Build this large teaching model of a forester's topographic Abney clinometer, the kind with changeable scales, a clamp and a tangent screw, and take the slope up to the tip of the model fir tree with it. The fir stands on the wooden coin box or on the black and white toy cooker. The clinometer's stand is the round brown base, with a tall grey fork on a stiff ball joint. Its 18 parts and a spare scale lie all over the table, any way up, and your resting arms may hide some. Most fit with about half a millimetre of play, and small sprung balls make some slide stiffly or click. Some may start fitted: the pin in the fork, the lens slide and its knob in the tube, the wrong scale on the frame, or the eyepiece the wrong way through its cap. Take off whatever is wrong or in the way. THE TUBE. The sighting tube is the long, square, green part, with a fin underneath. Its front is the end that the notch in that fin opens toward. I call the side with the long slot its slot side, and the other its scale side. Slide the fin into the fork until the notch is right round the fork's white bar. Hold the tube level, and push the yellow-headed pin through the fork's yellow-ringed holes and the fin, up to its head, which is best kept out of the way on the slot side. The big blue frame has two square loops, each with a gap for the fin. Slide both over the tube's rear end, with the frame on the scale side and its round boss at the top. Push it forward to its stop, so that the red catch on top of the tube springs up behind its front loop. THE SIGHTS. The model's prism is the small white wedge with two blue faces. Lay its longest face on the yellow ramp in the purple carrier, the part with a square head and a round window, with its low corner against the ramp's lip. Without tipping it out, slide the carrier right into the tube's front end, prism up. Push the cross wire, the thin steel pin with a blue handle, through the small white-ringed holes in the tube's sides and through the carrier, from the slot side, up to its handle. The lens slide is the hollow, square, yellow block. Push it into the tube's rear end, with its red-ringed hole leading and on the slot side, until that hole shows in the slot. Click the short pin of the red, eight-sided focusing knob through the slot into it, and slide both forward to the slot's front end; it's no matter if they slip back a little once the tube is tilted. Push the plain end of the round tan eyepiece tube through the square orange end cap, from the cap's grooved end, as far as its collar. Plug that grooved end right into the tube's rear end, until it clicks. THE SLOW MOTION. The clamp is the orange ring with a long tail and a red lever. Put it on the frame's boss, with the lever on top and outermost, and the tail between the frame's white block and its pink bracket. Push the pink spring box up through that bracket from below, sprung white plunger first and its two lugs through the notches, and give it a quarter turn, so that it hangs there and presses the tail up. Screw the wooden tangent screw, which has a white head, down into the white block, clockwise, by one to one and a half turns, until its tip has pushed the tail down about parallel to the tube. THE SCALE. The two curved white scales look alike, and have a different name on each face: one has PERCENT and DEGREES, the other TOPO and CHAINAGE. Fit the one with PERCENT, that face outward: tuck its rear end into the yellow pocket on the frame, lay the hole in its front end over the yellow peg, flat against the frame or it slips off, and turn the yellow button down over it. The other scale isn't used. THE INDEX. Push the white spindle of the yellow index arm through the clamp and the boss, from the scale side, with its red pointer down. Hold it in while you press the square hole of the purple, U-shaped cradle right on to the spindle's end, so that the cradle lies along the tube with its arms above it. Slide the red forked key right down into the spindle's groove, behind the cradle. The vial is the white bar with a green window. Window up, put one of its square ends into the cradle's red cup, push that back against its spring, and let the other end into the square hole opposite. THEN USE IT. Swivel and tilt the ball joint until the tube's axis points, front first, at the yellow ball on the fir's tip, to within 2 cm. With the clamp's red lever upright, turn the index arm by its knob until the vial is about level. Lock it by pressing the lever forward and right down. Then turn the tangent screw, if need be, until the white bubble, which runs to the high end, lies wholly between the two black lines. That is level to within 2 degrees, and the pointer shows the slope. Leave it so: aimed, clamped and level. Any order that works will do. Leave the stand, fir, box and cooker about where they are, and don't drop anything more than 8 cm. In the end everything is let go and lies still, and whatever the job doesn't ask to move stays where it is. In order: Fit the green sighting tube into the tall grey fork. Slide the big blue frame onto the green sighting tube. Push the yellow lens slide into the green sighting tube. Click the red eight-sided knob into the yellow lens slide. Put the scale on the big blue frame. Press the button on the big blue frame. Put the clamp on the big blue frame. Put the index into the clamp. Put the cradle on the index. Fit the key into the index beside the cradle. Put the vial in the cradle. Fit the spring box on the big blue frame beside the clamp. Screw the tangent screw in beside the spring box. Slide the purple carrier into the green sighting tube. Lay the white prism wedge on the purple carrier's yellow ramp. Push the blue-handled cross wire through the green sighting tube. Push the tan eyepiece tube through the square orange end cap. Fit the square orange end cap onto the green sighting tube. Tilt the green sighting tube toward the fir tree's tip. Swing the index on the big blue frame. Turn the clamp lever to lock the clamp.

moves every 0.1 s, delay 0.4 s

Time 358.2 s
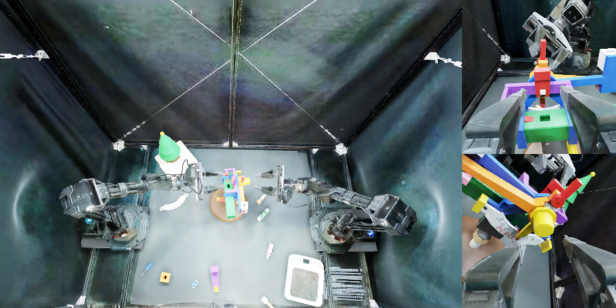C564 R529754344402516509495429571042 L500749344599504510510500400037

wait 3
R503513497499498495500
R505525492498497491500
R509536490497496487500
R510540488496495486500
R510536489497496487500
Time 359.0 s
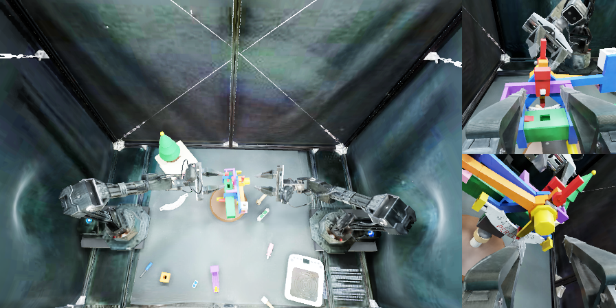C564 R529755344402518508493430571042 L500749344599504510510500400037

R512536488497496487500
R515538487496495486500
R514534488496495487500
R517533488497496487500
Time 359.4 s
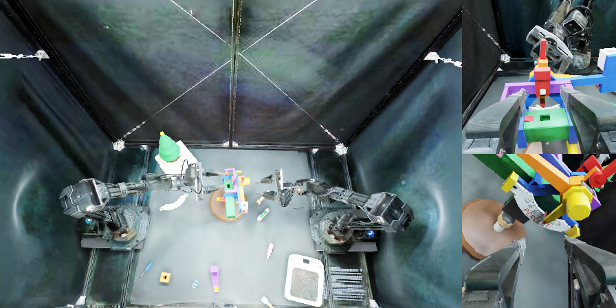C564 R532768340406533502479435573042 L500749344599504510510500400037

R519534487496496486500
R518531488497496487500
R516527490497496488500
R515524491498496490500
